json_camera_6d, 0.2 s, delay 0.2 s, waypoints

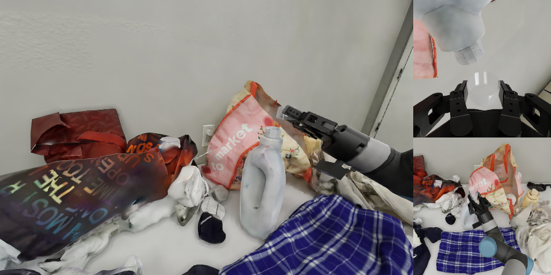R 211 -60 394, -77 -56 31, -34 -6 -94, 43. Camera 404, 5 -94 -32
{"arm": {"position": [0.211, -0.060, 0.394], "rotation": [-0.541, 0.829, 0.143, -0.335, -0.057, -0.940], "gripper": 0.043}}

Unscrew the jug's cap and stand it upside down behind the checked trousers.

{"arm": {"position": [0.238, -0.074, 0.380], "rotation": [-0.603, 0.795, -0.072, -0.218, -0.251, -0.943], "gripper": 0.003}}
